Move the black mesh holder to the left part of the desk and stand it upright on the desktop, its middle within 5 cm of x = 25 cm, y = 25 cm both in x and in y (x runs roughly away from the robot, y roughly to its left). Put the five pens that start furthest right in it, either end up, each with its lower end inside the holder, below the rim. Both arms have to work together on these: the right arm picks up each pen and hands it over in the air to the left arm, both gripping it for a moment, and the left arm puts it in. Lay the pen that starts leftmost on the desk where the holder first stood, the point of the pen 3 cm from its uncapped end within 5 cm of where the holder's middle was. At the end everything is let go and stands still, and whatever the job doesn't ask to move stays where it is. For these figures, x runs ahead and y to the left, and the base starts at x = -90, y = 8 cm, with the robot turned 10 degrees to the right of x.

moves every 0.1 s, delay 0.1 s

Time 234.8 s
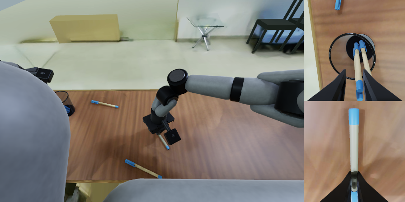C545 R505633339500600500413500451005e575551308 L395601364526594524498525403026e412527274

R502500502500501500495
R502500501
R502500501500500500493
R502500501500500500493
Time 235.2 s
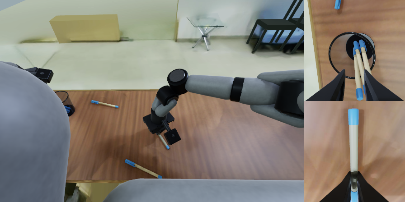C545 R505633339500600500413500451008e576550308 L395601364526594524498525403026e412526274

R502500501500500500493
R502489501500501500493 L500490500
R503479502 L500481500
R503473501496512504493 L509464499501500497510
R498472501494522509493e521492493 L517452497501501495510
R501475502492527510493e527496489 L532457494500502494507
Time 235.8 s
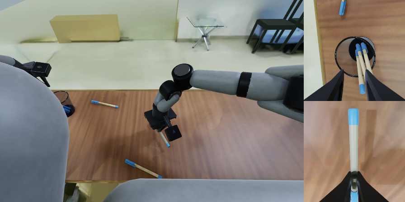C545 R505623341492600496405491470008e582547306 L401588364531592524498526404035e412521270

R504479501491528510493 L544467491500501492500
R503482499491528510493 L555482488499502491500
R503481500491528510493 L556490488500502491500
R503479502491528511493 L557493489501502491500
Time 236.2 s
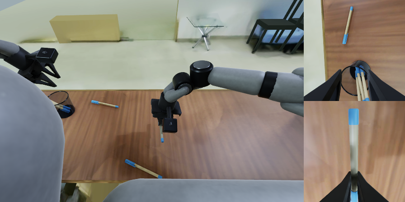C545 R507617341476597490403478511008e592545300 L424582359544587522497525403036e412514263

R503479503492528511493 L556493489500502491500
R504480503492528511493 L556494490500502491500
R504480503491528511493 L557494490500501490500
R505480504491529511493 L558495489500501490500
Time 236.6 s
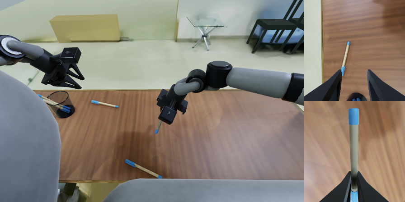C545 R509609343459591492420468551008e600543294 L447581355556580520498525403036e413511260

R505480505492529511493e519498482 L557495489500502491500
R505480505492528511493e518499482 L558495489500502491500
R506482504491528511493 L558496489500502491500
R507484504491528511493 L561496489500503490500
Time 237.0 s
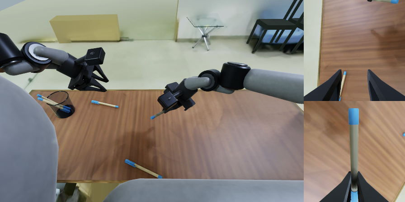C545 R511602345445583502453466581008e606541287 L470579350566573518498526403036e413512261

R507482507492528511493 L561496489500503490500
R507482506492527511493 L557496489500502491500
R507483506492526510493 L555496489499502491500
R506487504494519507493 L542497492499501494500
